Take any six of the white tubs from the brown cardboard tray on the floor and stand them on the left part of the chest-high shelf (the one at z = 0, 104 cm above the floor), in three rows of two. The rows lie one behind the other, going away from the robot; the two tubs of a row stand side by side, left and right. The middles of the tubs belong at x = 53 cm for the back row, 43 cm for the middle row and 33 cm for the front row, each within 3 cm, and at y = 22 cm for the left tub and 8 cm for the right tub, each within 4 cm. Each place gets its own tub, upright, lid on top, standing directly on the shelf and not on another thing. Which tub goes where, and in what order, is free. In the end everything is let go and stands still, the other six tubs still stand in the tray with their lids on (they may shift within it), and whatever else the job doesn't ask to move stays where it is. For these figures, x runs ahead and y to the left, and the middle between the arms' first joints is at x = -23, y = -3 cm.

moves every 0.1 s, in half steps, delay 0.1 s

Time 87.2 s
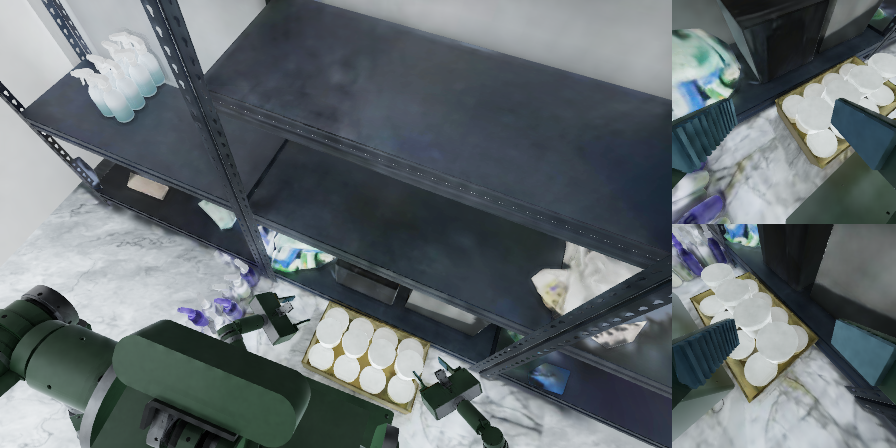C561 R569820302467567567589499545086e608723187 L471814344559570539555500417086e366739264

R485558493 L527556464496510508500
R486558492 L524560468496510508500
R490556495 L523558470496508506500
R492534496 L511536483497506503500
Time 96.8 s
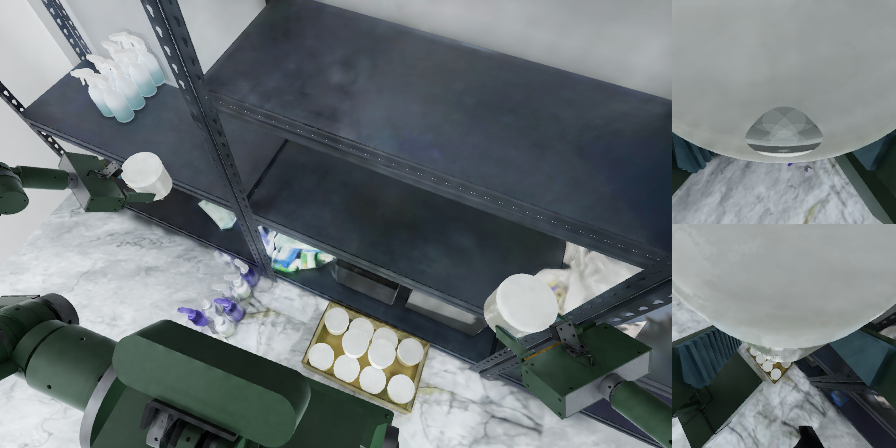C561 R576663297470564570592502538081e626592171 L380698390552574543565499424081e290671300

R473394542501506497490 L518382491503496501490
R470396547502506499490e473448536 L526384488503496501490
R469402556e483452551 L533386486500494500490
R468406563499502498490 L538388482503492501490
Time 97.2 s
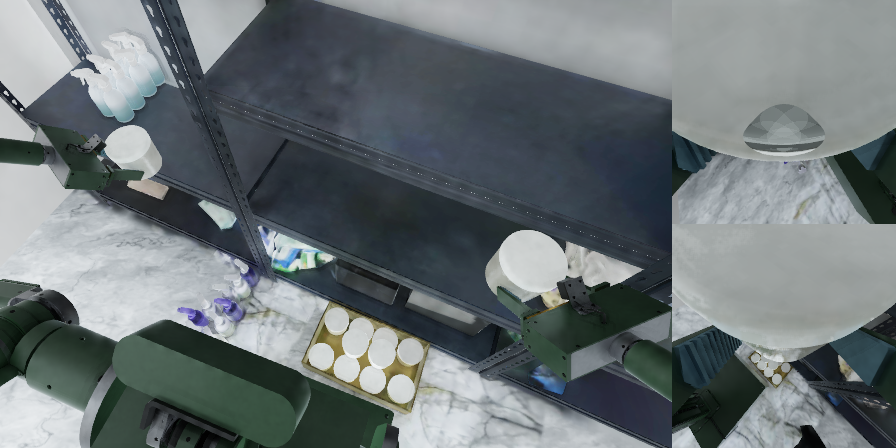C561 R571640306474564572594501534081e618579177 L384674388550574545568498427081e291662312

R468418574 L545394477503492501490
R469426584500502500490e486452588 L549396476503492501490
R475450577e501470585 L546416479503492501490
R481468569 L542434480503494501490
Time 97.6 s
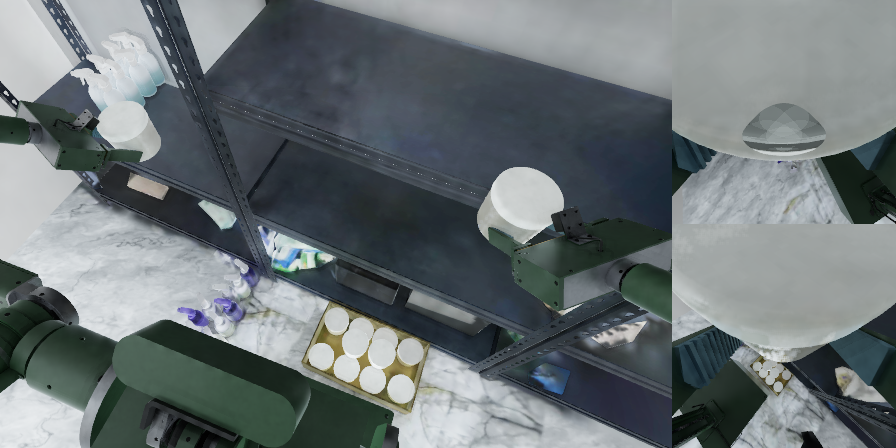C561 R564624322475565572595501532081e613568192 L394653383547574549573499432081e294645325

R485476563 L540444481501494502490
R484480566500498500490 L531458484
R484486568e507492576 L522472490500496500490
R484490568500498500490e508496578 L518476491
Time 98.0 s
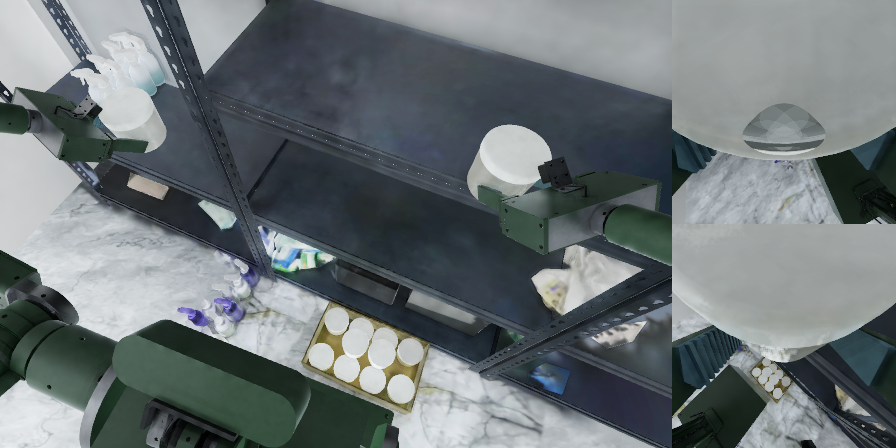C561 R561618335474565572595501533081e612563207 L401642379544574551576499435081e298630331

R483494568 L511486496
R481496569 L504494499
R481496569502498499490
R481500569e491500574
